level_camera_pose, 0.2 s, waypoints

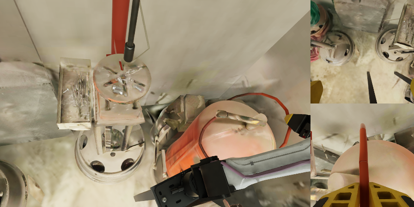R 546 488 247, -27 66 70, 92 39 -1, 9. L -362 251 85, -21 88 42, 89 1 45, 94. Camera 567, 19 87 46, 98 -21 0
R636622312473566570592539499009 L409563271479588542589501545094

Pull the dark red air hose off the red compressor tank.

R635630306475564572592539497000
